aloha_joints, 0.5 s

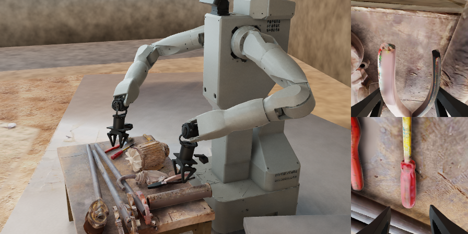R joints -70 -35 100 83 87 53 17, 614 -69 63, 15 15 -98, -67 74 1, 45. L joints 18 75 -51 -113 -65 -35 49, 434 376 75, 22 2 -97, -8 100 0, 58. Camera 959 1764 889, -32 -88 -34, -94 34 0
[0.308, 1.307, -0.884, -1.967, -1.129, -0.615, 0.861, 0.64, -1.220, -0.608, 1.750, 1.457, 1.513, 0.919, 0.295, 0.50]

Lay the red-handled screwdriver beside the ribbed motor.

[0.303, 1.306, -0.884, -1.961, -1.154, -0.604, 0.837, 0.19, -1.219, -0.608, 1.751, 1.454, 1.516, 0.919, 0.298, 0.49]
